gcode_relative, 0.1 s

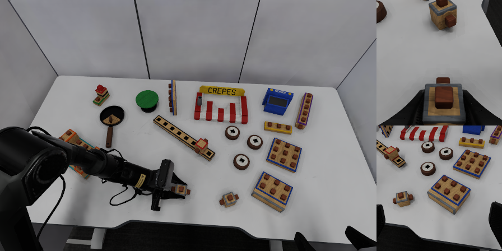R 103 -263 227, 82 21 -53, 19 -98 -10, 99. L 236 29 25, -2 -80 -59, -99 9 -9, 31. Camera 20 -8 695, 56 4 -83, 7 -100 0

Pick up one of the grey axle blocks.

T2 G91 G1 X10.2 Y3.0 Z-0.5 A2.1 B-3.0 C0.8 S0.0
